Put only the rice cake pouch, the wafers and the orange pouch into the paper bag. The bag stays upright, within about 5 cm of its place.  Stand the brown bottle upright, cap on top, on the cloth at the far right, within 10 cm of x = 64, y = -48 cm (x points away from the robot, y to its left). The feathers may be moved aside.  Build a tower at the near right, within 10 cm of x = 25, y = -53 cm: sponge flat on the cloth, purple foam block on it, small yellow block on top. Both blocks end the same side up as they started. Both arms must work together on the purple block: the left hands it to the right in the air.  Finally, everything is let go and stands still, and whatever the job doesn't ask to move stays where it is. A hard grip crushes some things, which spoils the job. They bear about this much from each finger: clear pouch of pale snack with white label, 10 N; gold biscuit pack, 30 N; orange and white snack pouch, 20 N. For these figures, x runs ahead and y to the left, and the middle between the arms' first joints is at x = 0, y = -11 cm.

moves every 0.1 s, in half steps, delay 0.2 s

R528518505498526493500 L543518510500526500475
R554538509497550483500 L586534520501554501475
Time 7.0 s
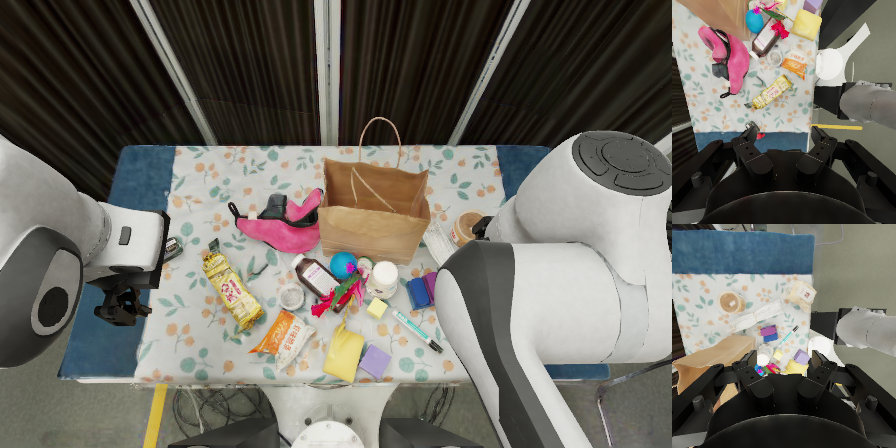C567 R552646287501600497501497400085e553559171 L426644288499600500502500400085e429560169

R578556513492572476500 L623552527500576503475
R592574512486580471500 L641566527499586501490
R589586510482584470500 L641572525496588502500
R585588508479586470500 L634574524494590500500
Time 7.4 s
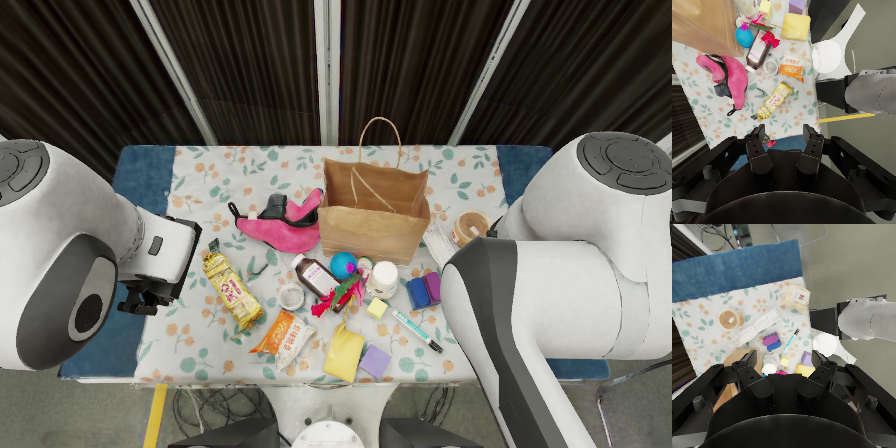C567 R558648287505600495477497403085e550558174 L437646290497600503476502403060e426559171

R577586506476584473500 L625572521493590499500
R572580504474584475500 L621568520494590497500
R570576505471584476500 L617564518494588497500
R568576503467584477500 L615560517494588497500
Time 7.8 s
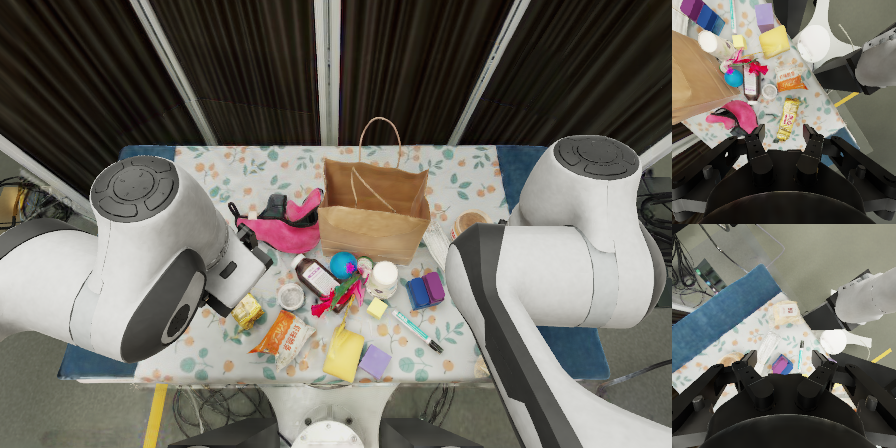C567 R569660286512598482437494423085e546554187 L456655293497600504434501425059e423556181

R564576499463582482500 L612558517493588499500
R561576496457582485500 L612558517493588499500
R559576495454582487500 L610558517493588499500
R561576494452580490500 L608558519493588499500
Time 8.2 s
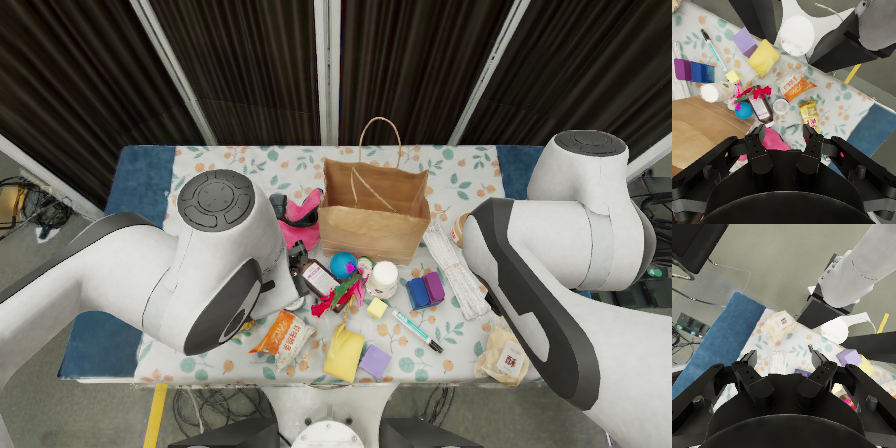C567 R578670285509593464409493458085e550552205 L472663294498600504407500462059e425553193

R562578495449580496500 L605560519493590499500
R562578495448580500500 L603560519493590499500
R558580497446578508500 L598562521493586499500
R551580498447576513500 L596564521493582499500
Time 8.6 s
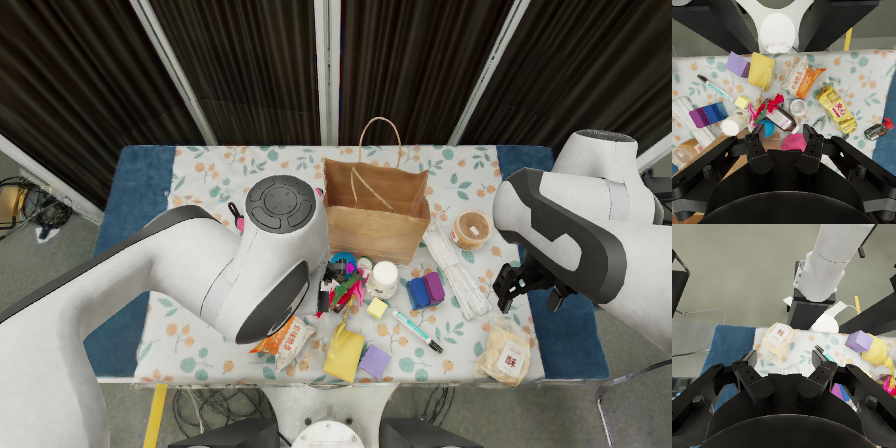C567 R586680282494583444400493499085e560555226 L486669296499600503400499509059e430552205

R537586496451566514500 L586574520494572500500
R528590493455556516500 L576584519494562500500
R513566498469538512500 L553568514494540500500
R502540504481522509500 L534546510496522499500
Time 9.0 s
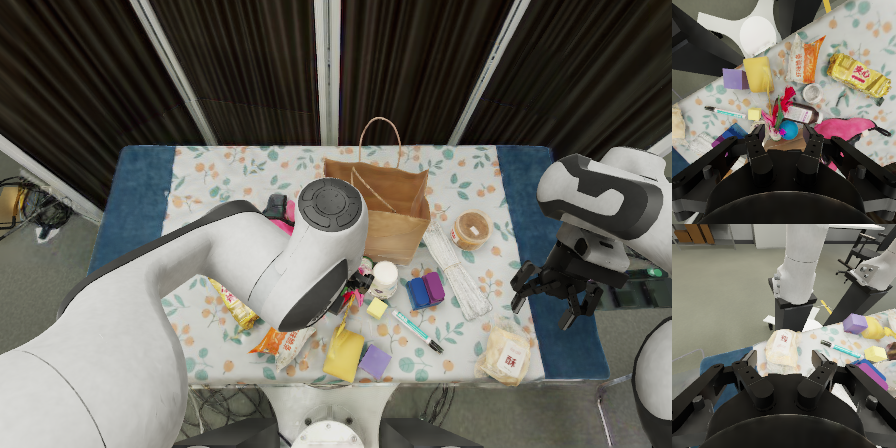C567 R594691279469567433407492536085e574564244 L498677298500600502413499549059e437553216

R493514510489512503500 L520524508497510500500
R489496512493508502500 L512510505
R490490510496508502500 L510504504
R489492509496506502500 L507506501
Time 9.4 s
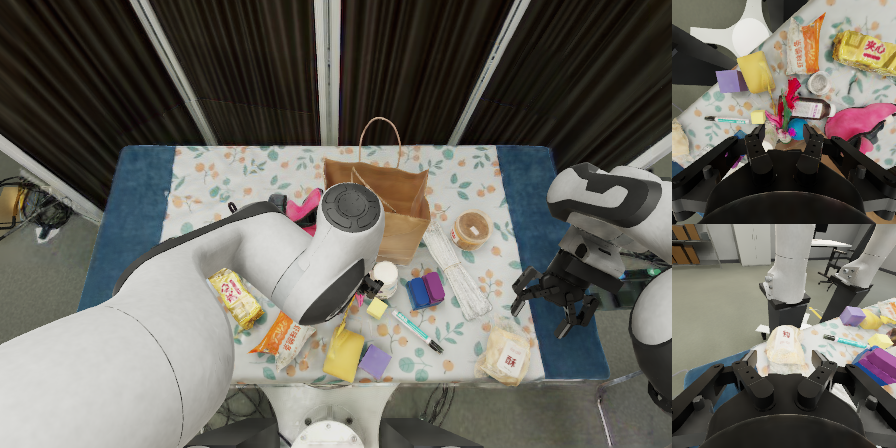C567 R596698278459560431411493546085e582572252 L502684299499600500419499559059e442555223

R490496505 L507506498
R493502502 L506508500
R496504499 L506506500
R497506500 L504506501
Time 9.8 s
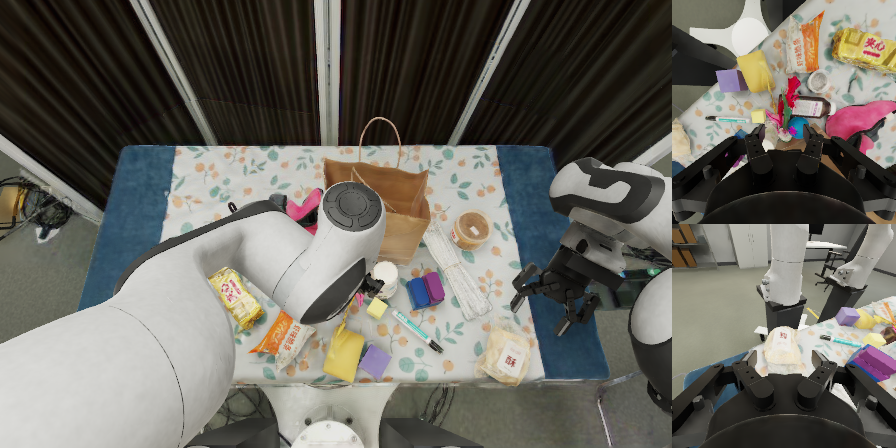C567 R595697280458559431412493548085e582572252 L503684300499600501420499560059e442555223

R500506500 L501504501
R500506500
R500504500
hold
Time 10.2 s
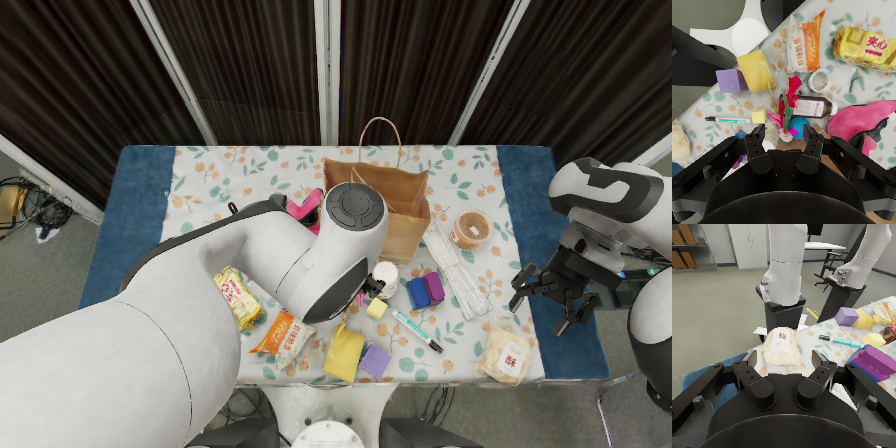C567 R595697279457558431413493548085e582573253 L503685300499600500420499560059e443555224

hold
hold
hold
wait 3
R503530503 L489512498493500490480
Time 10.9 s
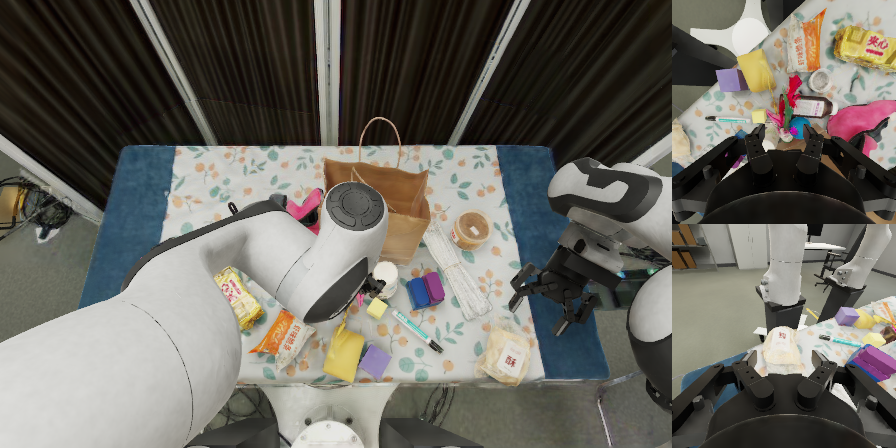C567 R595697280457558431413493548085e582573253 L503685300499600500420500560059e443555224

R504560504500502500500 L479526494487500482480
R503580506 L467540494482500478481
R500592503499504499500 L455550496482500478495
R496580496 L460554496485500484500
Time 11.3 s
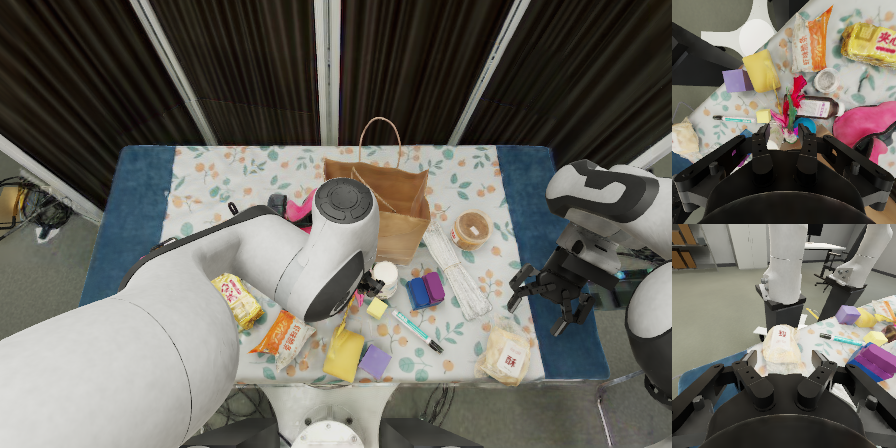C567 R595700280457558431413493548085e583575254 L504686299506600495420508560042e443555224

R493566490 L472554495490500488500
R490544485 L487552493494500495500
R488526483 L498552493
R488514481 L503548491
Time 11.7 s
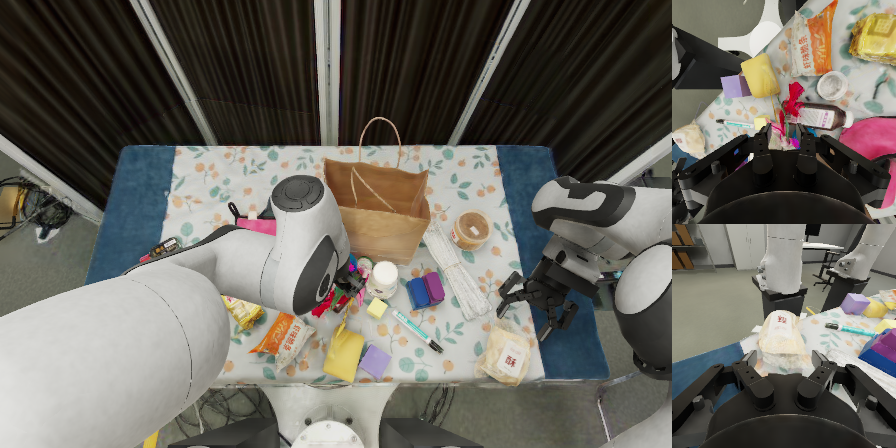C567 R594712278456556430413493549085e586581259 L499692298516598488422520559040e443556228

R488508475 L505546491
R485506469 L507542490
R485506467 L507538490
R483502465506500497500 L504526493
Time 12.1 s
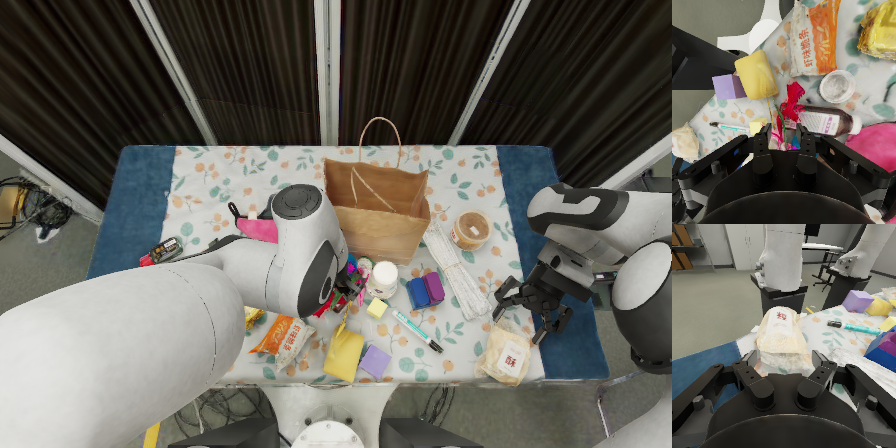C567 R592715277455556430414493550085e586582260 L499699298516598487422521559040e445558232

R483500465506500497500 L503516494
R486496465506500497500 L501508496
R486494465507500496500 L503504497e490502510
R489490471507500496500 L503504497e490502507
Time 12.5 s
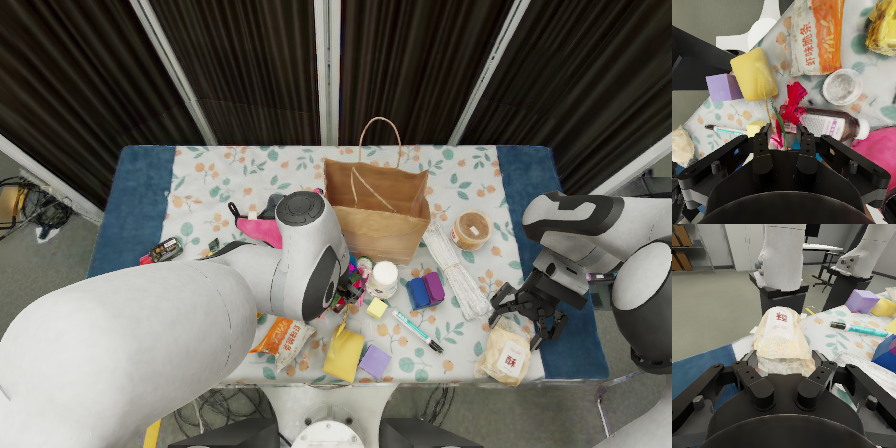C567 R590717274455555430414493550085e586582260 L499702297516598487422521559040e447559234

R492488476507500496500 L500504497
R495486482507500496500 L492506500
R498486485507500496500 L492504500
R498486487507500496500 L494504500
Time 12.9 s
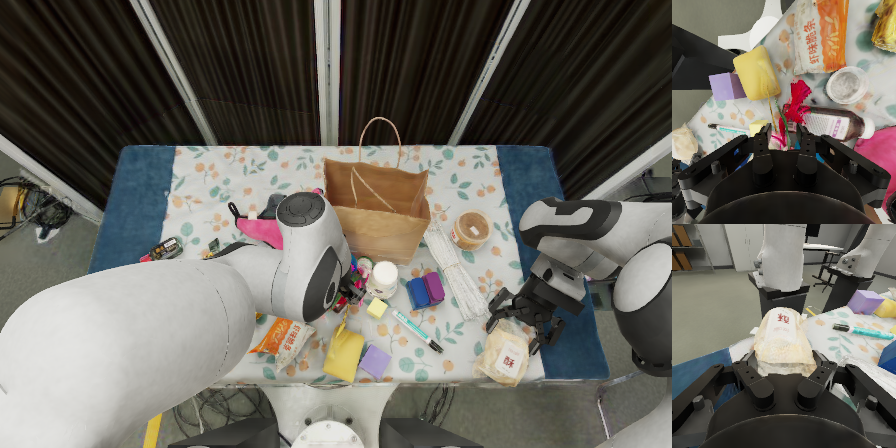C567 R589718271455555430414494550085e586581260 L500702297518597486422522559040e446559235

R497486486
R497488486503500500490 L499500499500498503460
R497494489500498500490 L499498499501498501460
R497500494500498500491 L500498500500498500461
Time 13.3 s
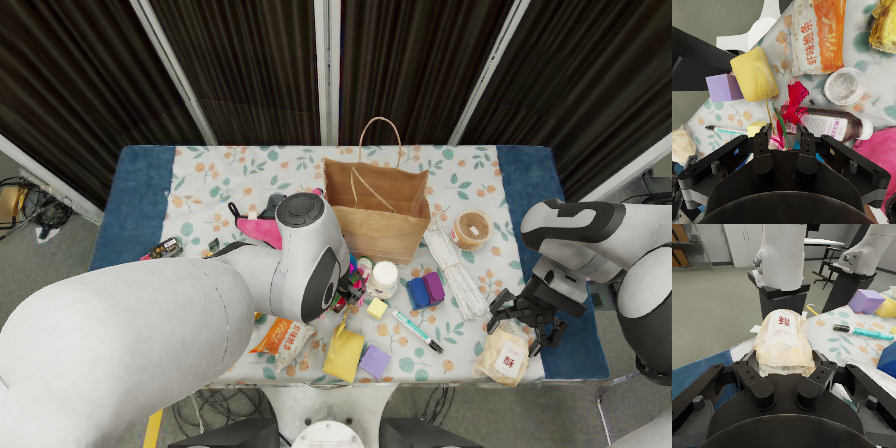C567 R589716271456558431414494550085e585579258 L500703297517598486422521559039e446559235

R500504500 L499498499500500500475
R500506503 L497498500500500500490
R503504503
R503504503
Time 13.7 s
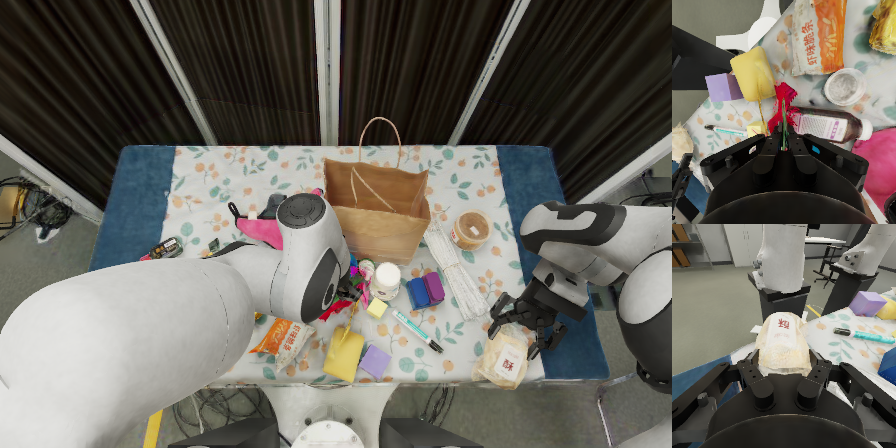C567 R589715269457558431414495550075e584577257 L500703297516598487422521559003e446559236

R503504503
R503504503
R503504503
R503504503
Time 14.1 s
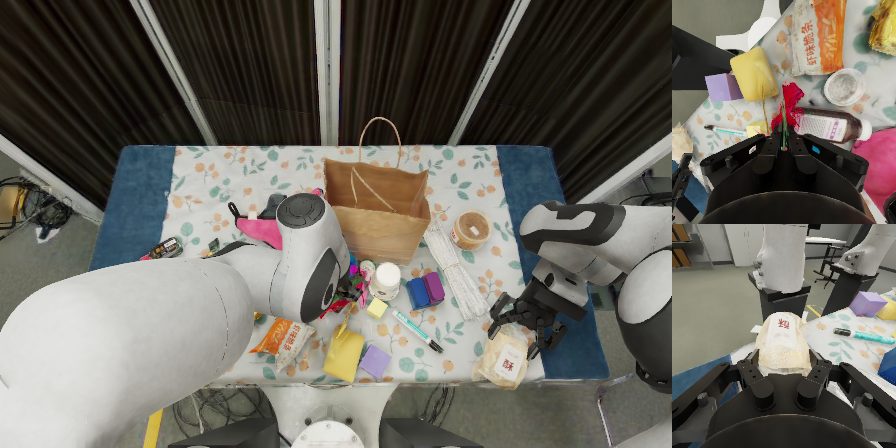C567 R589715269457558431413494550075e583577257 L500703297516598487422521559003e446559236

R503504503
R503504503
R503504503
R503504503
R502504504
R502504504
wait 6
